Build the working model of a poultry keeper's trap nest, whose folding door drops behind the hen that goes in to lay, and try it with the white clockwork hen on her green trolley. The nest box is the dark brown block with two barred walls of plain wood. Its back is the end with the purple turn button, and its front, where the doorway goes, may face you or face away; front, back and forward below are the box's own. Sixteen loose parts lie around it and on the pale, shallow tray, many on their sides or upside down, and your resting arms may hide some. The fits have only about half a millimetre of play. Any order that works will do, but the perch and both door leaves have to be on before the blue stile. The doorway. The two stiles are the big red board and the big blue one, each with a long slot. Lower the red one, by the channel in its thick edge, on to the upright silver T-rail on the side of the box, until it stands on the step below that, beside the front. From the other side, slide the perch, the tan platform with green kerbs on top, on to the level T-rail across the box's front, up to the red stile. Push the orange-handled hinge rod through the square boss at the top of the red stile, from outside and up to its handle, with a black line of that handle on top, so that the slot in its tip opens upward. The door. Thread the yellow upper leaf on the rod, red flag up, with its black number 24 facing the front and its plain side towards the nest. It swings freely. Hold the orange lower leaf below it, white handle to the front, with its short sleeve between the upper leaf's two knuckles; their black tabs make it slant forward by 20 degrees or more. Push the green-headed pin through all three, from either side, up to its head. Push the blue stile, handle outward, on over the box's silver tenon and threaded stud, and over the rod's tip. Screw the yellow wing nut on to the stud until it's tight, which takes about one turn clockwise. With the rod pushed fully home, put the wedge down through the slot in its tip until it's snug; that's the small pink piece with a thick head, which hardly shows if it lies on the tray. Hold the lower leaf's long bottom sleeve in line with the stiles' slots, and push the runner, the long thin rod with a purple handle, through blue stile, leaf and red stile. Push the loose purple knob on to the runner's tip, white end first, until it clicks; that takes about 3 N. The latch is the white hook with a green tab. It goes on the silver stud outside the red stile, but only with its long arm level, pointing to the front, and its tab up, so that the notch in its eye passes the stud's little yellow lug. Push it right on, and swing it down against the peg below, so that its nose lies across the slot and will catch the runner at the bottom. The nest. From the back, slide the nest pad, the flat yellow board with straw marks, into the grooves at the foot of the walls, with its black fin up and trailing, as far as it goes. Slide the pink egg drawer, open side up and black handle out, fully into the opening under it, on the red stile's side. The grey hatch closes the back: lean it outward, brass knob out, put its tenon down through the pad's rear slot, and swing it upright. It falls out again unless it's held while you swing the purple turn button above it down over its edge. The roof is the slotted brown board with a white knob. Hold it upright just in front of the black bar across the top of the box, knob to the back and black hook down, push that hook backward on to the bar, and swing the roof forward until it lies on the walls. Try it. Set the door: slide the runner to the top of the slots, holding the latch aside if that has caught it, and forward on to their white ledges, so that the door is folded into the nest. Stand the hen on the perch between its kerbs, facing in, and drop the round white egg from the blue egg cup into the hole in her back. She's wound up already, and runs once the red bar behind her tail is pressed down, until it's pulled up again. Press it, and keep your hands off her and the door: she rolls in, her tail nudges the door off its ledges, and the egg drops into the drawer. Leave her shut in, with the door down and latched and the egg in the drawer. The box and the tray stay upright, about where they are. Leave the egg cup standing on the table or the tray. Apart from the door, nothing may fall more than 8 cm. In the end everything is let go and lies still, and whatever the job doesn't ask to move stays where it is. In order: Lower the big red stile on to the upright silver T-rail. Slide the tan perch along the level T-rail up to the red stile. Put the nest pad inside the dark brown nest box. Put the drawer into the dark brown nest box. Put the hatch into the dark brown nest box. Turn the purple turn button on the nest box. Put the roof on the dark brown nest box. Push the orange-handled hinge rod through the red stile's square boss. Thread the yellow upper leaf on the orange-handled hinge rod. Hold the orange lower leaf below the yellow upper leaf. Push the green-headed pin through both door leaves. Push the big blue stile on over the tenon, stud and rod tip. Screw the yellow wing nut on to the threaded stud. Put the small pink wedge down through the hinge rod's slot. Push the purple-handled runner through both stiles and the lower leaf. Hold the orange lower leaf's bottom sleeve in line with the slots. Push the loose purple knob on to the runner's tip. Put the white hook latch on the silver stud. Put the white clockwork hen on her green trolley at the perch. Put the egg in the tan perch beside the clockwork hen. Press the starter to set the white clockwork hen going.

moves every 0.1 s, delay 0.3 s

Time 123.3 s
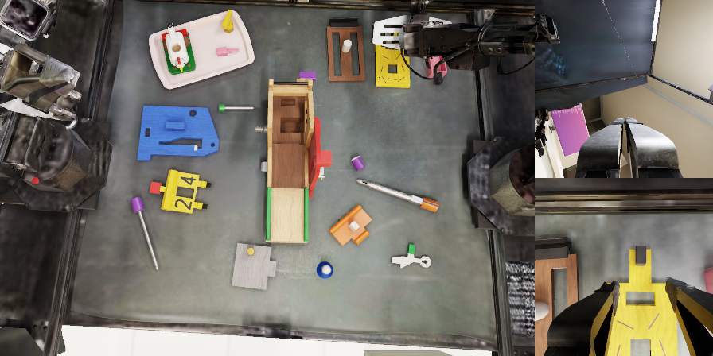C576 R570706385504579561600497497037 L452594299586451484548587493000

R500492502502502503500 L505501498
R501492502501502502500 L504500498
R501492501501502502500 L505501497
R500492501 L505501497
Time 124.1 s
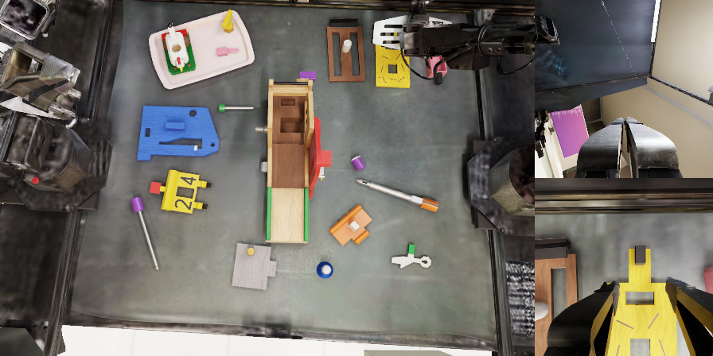C576 R570706385504579561600497497037 L452594300586451485548587493000

R500492501501502503500 L505501498
R499492501501502503500 L505501498
R500491502502502503500 L505501498
R500492501502501503500 L505501498
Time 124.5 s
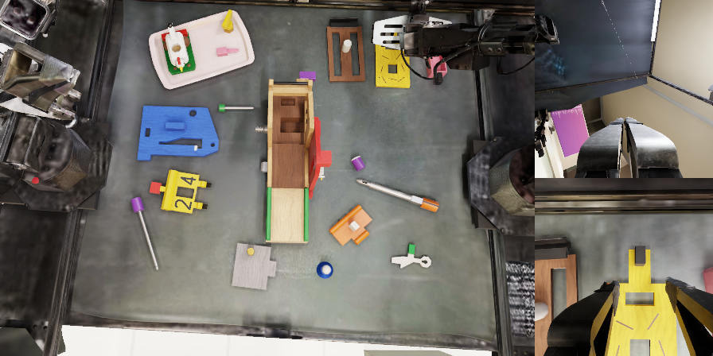C576 R570706385504579561600497497037 L452594300586451484548587494000

R500491502502501503500 L505501498
R500492501501502503500 L505501498
R501492501501502502500 L505501498
R501492501501502502500 L505501498
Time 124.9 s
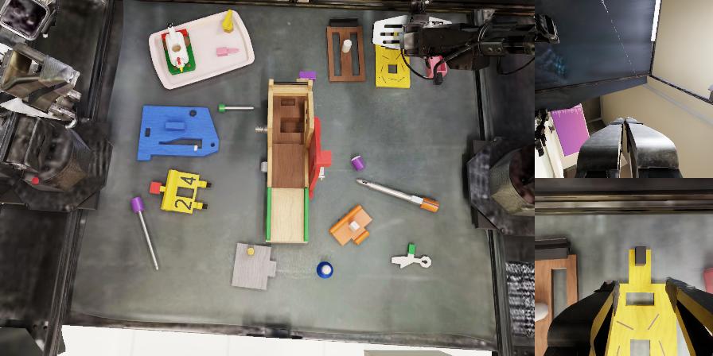C576 R570706386504579562600497497037 L452594299586451484548587493000

R501491502501502502500 L504500498
R500491502502502503500 L505501497
R499491502502502503500 L505501497
R500492501502501503500 L505501498
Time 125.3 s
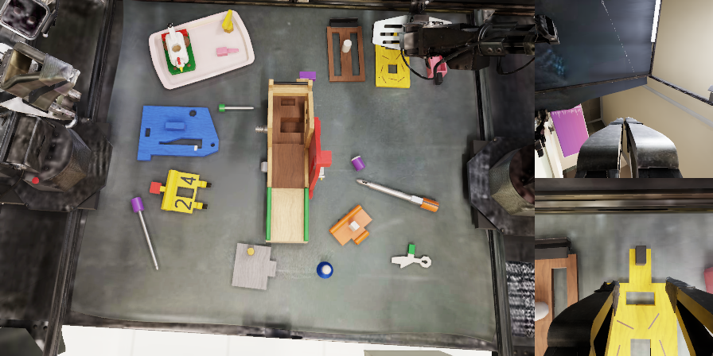C576 R570706385504579561600497497037 L452594300586451484548587493000

R500492501501501503500 L505501498
R501492501501502502500 L505500497
R501492501501502502500 L505500498
R500491502502502503500 L505501498
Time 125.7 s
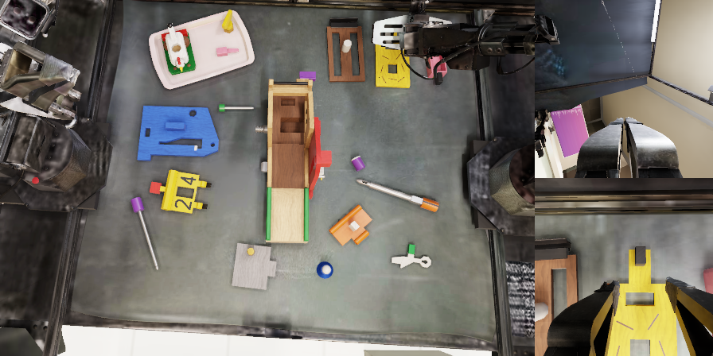C576 R570706386504579562600498497037 L452594300586451484548587494000

R500491502502502503500 L505501498
R501492501501502503500 L505501498
R500492502501502503500 L505501498
R500491501501502502500 L505501498
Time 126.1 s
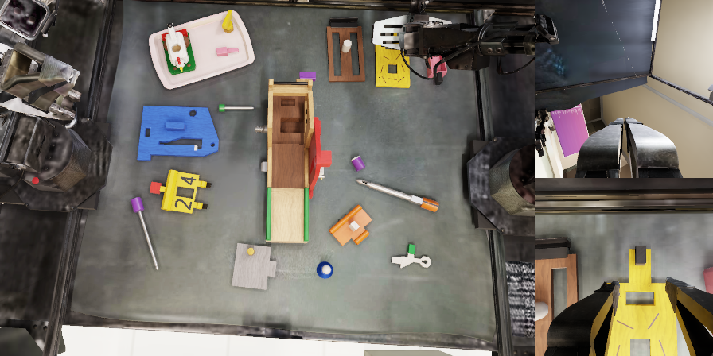C576 R570706386504579561600497497037 L452594299586451484548587494000

R500491501502501502500 L505501498
R500492502502501503500 L505502498
R500492502502501503500 L505502498
R500492501501502503500 L505502498
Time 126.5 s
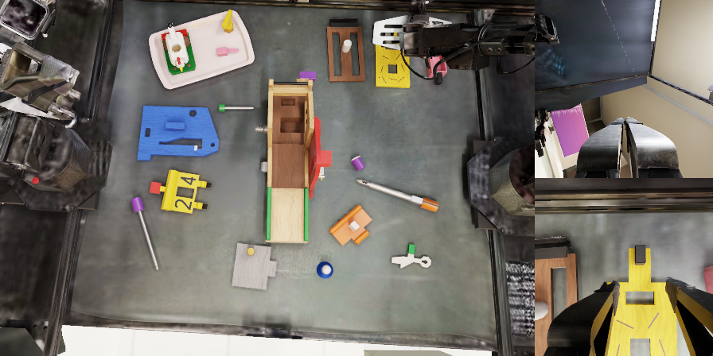C576 R570706385504579561600497497037 L452593299586451484548587493000

R501492501501502502500 L505502498
R501492501501502502500 L505502498
R500491502502502503500 L505502498
R501492502502502503500 L505502497
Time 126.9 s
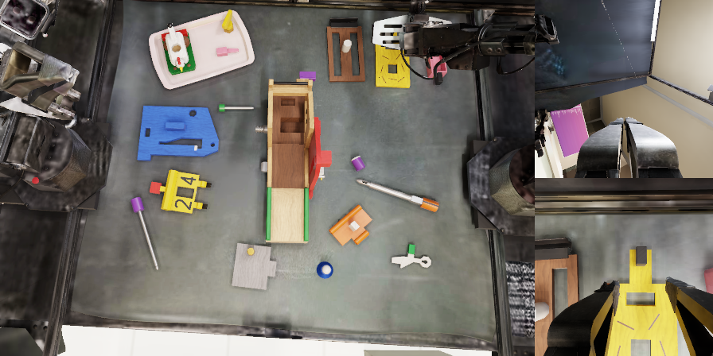C576 R570706385504579561600498497037 L452593300586451484548587493000

R500492501501501503500 L505502497
R500492501 L505502498
R500492501501502502500 L505502498
R501492501502502502500 L505502497
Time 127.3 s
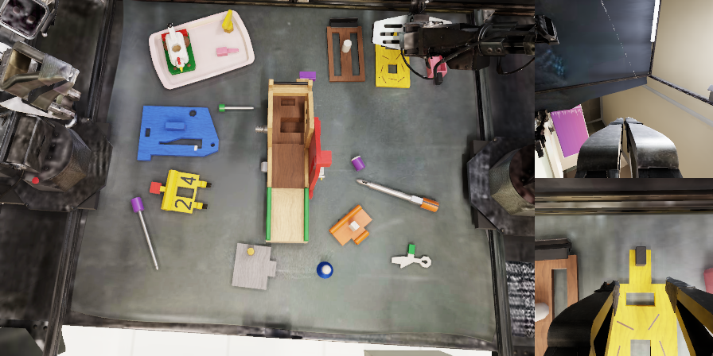C576 R570706386504579562600498497037 L452593300586451484548587494000

R500491502502502503500 L505502498
R500491502502501503500 L505502498
R500492501501502503500 L505501499
R500492501501502502500 L505502498
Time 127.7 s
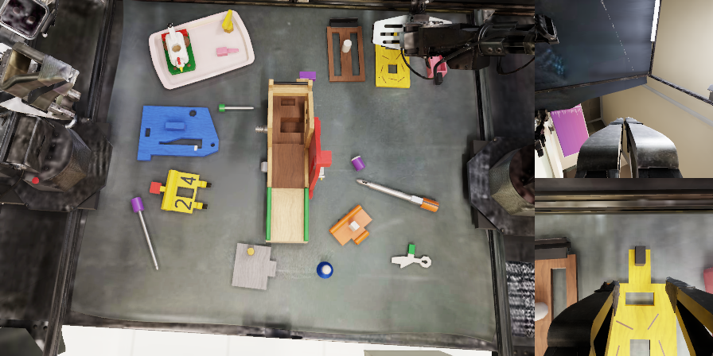C576 R570706386504579561600497497037 L452593299586451484548587493000

R501497504501502502500 L505501498
R501501508501502502500 L505501498
R501504511502503503500 L505501498
R502504512502503503500 L505502498
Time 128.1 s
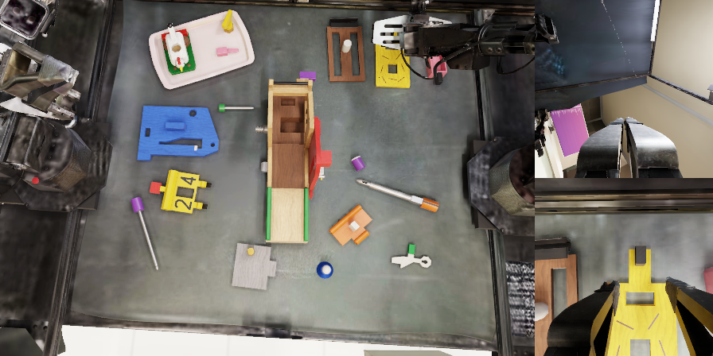C576 R570706386504579561600497497037 L452593299586451484548587493000

R501502512502502503500 L506503498
R500501511502502503500 L505502498
R500497508501502503500 L505502498
R500496507501502502500 L505502498
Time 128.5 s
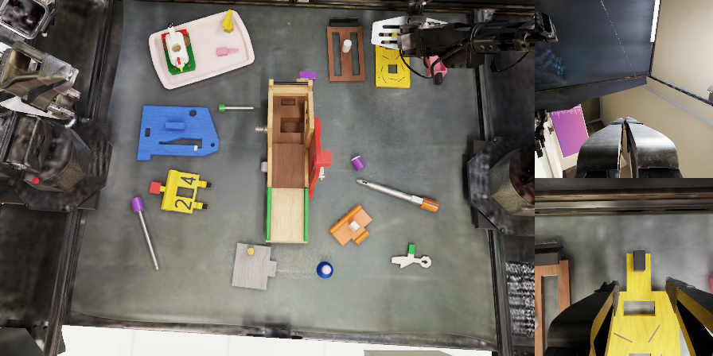C576 R571711388505579561600497496037 L452593300586451484548587494000

R500496508502502502500 L505502499
R500497507502502502500 L505502499
R499495507502502503500 L505502499
R500495507502502503500 L506503498
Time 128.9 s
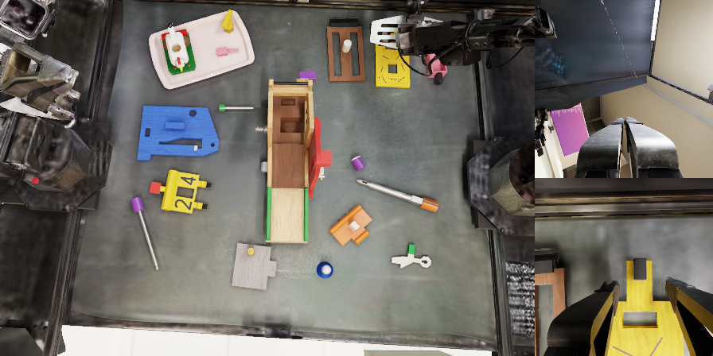C576 R571713390505579561600497496037 L452593299586451484548587493000

R500494507502502503500 L505502499
R500494506502502503500 L505502499
R500493505502502503500 L505502499
R499492504502502503500 L506502498
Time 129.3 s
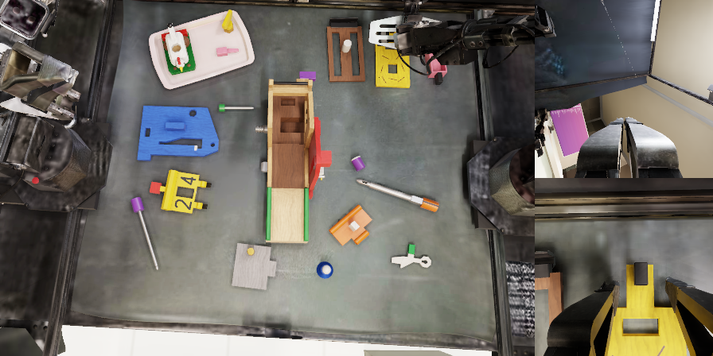C576 R571715391505579561600496496037 L452593299586451484548587493000

R500493503501501503500 L505502499
R500493503501502503500 L505502499
R501493503501502502500 L505502499
R501493502501502502500 L505502499
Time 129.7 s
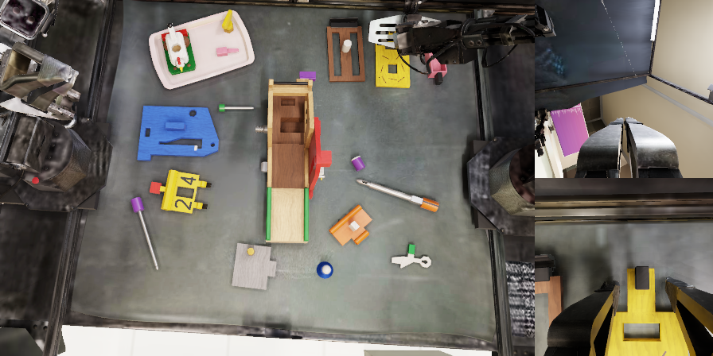C576 R571715392505579561600497496037 L452593299586451484548587493000

R501492502502502502500 L505502499
R501492502501502503500 L505502499
R501493502501502502500 L505502499
R501493502501502502500 L506502499
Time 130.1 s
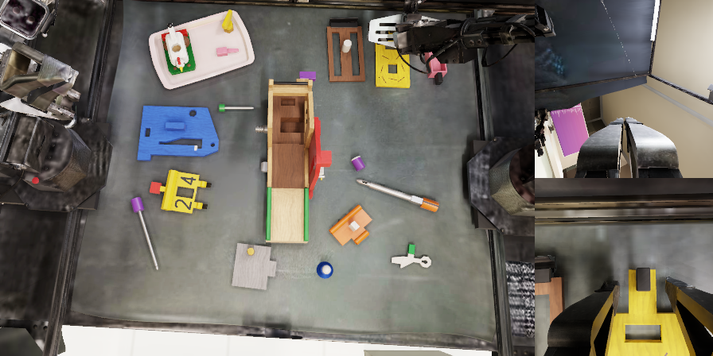C576 R571715392504579561600497496037 L452593299586451484548587493000

R501493501501502502500 L505502498
R501493501501502502500 L505502499
R501492502501502502500 L504502499
R501493502501502502500 L504502499
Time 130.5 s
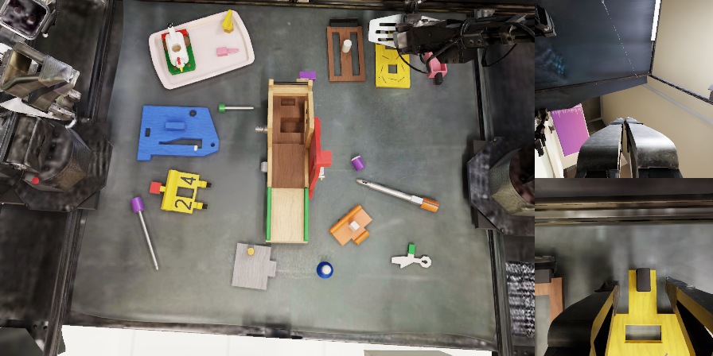C576 R571715392504579561600498496037 L453593299586452484548587493000

R500493501501502503500 L504501499
R501492501502502503500 L503502499
R501492502502502502500 L503501498
R502493501501502502500 L504502499
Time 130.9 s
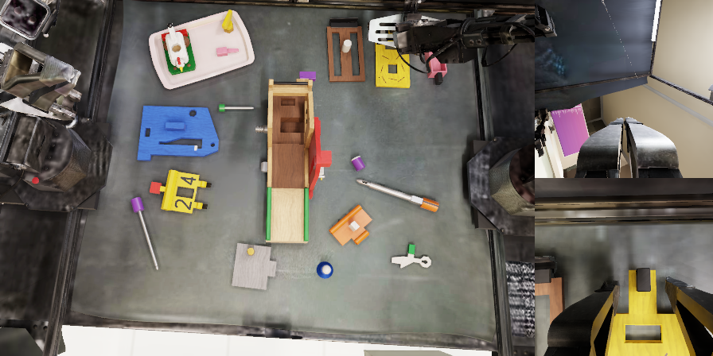C576 R571715392504579561600497496037 L453593299586452484548587494000

R502493501 L504501499
R501493501501502502500 L504501499
R501492501501502502500 L504501499
R501492501501502502500 L504501499
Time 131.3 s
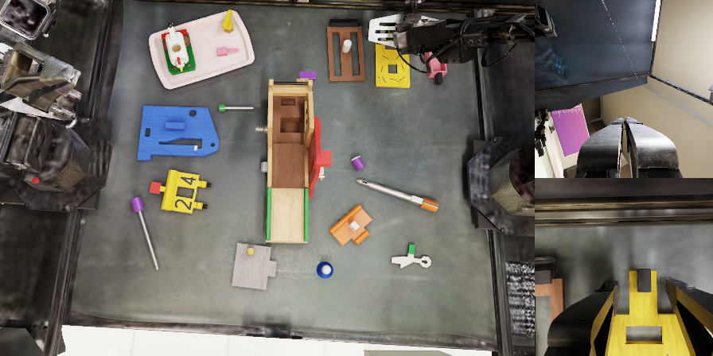C576 R570715392504579561600498496037 L453593299586452484548587493000

R501493501501502502500 L503501499
R501493501501502502500 L504502499
R501493501501502502500 L503501499
R501493501501502502500 L503501499
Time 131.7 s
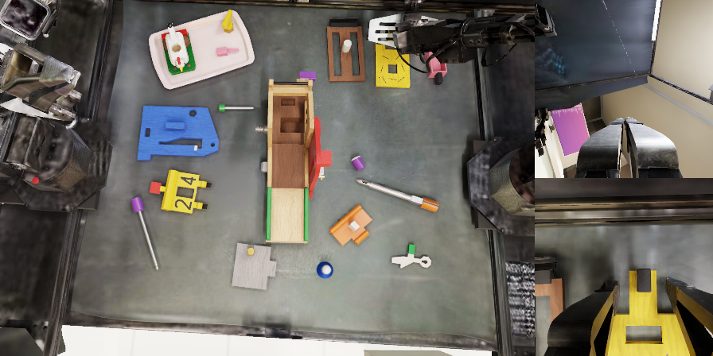C576 R571715392504579561600498496037 L453593299586452484548587493000

R501492501501502502500 L503501499
R501489498502503503500 L504502498
R499484495502503503500 L503501498
R500486497502502503500 L503501499
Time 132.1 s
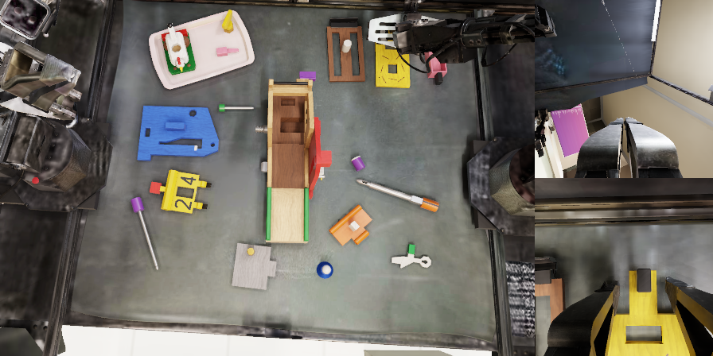C576 R571715392504579561600498496037 L453593299586452484548587493000

R500488499502501503500 L503502499
R501491502502501502500 L503501498
R501493503 L503501499
R500492502502502503500 L503501499
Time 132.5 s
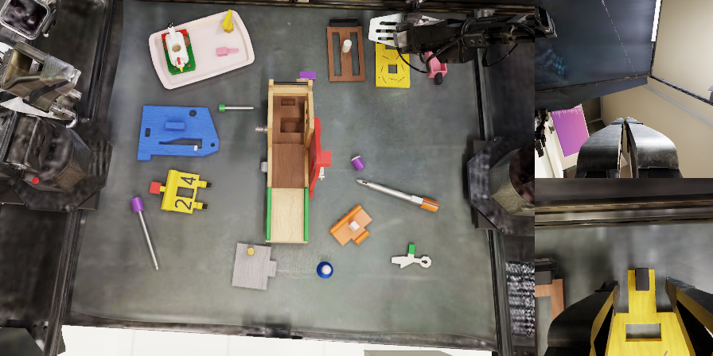C576 R571714392505579561600498494037 L453593299586452484548587493000

R501492502502502503500 L503501499
R501492501501502502500 L503501499
R501493501 L503500499
R501493501 L504501499
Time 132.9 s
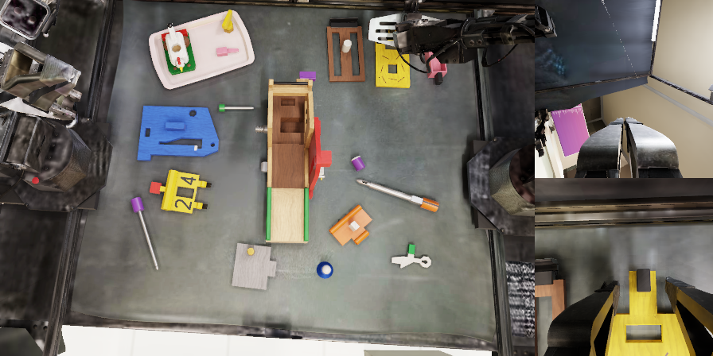C576 R570714393504578562600498495037 L453593299586452484548588494000

R501492502502502503500 L504501499
R501491502502501502500 L503501499
R501491502502501502500 L504502499
R501491501501502502500 L503501499
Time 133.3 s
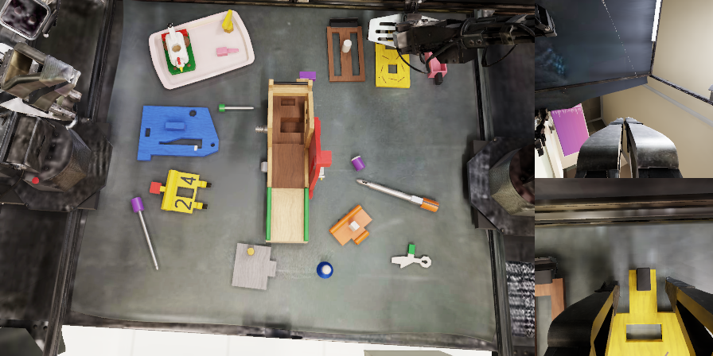C576 R570714392505579561600498495037 L453593299586452484548587493000

R501491501501502502500 L504502499
R501492501501502503500 L504501499
R500491502502502503500 L504502499
R501491502502502502500 L504502499
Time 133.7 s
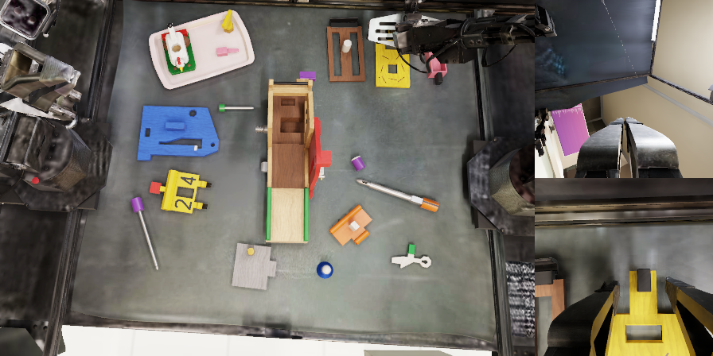C576 R570715392505579561600498495037 L453593299586452484548587493000

R501491502502501502500 L503501499
R501491502501502502500 L503501499
R502492501501502502500 L504502499
R501491501501502503500 L503501499
